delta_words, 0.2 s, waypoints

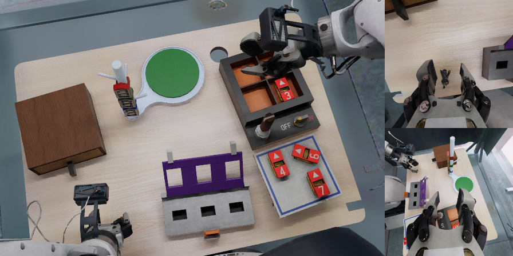R 103 729 389, -87 50 -1, -1 -1 100, 41. L -182 974 116, 0 84 54, 99 -6 9, 56. Camera 1029, 0 95 32, 100 0 0

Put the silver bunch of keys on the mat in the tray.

R right 0 open 1 L left 4 down 4 near 18 tipnear 1 cw 3 tipleft 1 open 1
